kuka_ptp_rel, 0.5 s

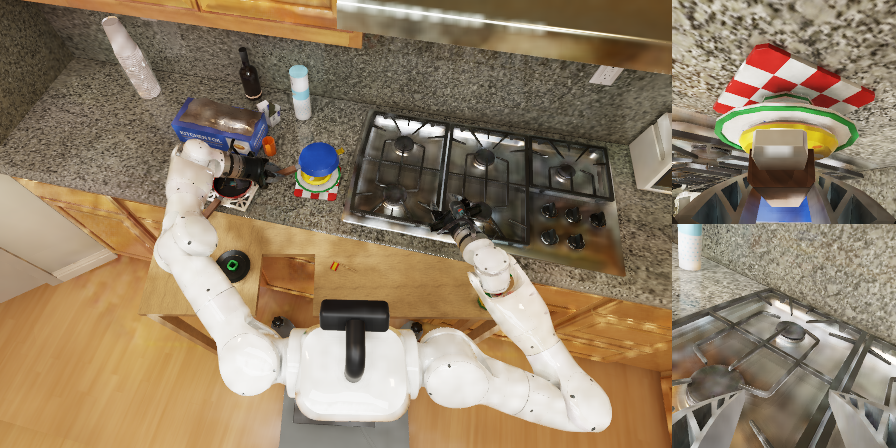R joints -132 -22 132 -136 66 34 -9, 477 -261 162, 90 24 -36, 33 -91 23, 50. L joints -21 -52 62 -42 78 5 71, 604 231 108, 33 -72 -62, 90 43 -3, 22. Camera -111 20 1102, 47 3 -88, 3 -100 -1

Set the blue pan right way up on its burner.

R: PTP_REL {A1 -3.66, A2 1.53, A3 0.72, A4 0.16, A5 -12.09, A6 -3.87, A7 4.59}
R: GRIP(49.8)
L: PTP_REL {A1 -4.88, A2 3.34, A3 -1.56, A4 -15.26, A5 -6.06, A6 -9.27, A7 -10.19}
L: GRIP(0.0)
